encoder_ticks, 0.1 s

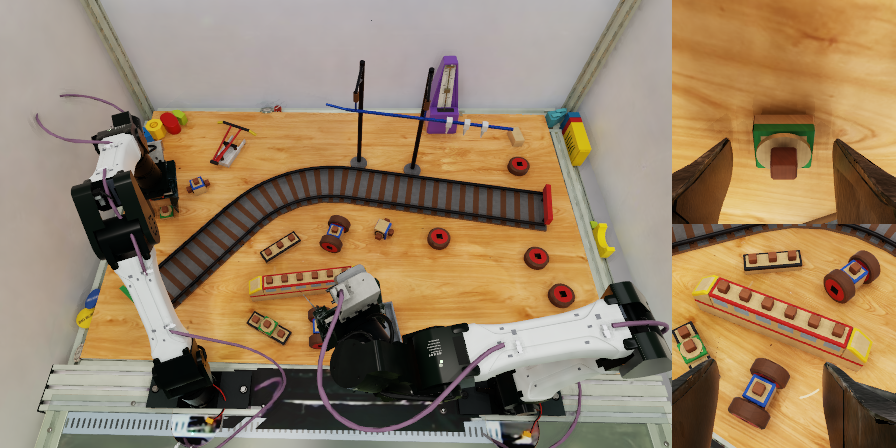R joints 97 75 60 -20 63 31, 99 33 241, 83 49 -26, 51 -86 0, 56. L joints 20 132 109 -57 1 6, 423 464 21, 16 3 -99, 24 -97 1, 55. Camera -178 10 953, 51 3 -86, 2 -100 -2
3156,2901,2731,1818,2761,2405,56,2276,3551,3287,1397,2059,2120,55

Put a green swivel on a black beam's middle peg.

3156,2901,2731,1818,2761,2405,56,2275,3550,3279,1402,2058,2120,55
